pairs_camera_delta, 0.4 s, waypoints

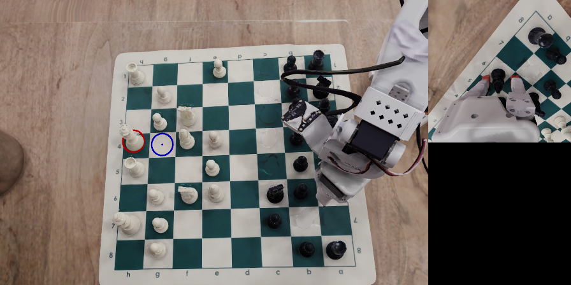R 151 56 528, 7 34 94, -75 64 -17, 27. Camera 558, -10 -35 -93

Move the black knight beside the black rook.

position x=-4 y=-6 z=-22 rotation rx=-0.3 ry=-0.2 rz=+0.1 grip=+1
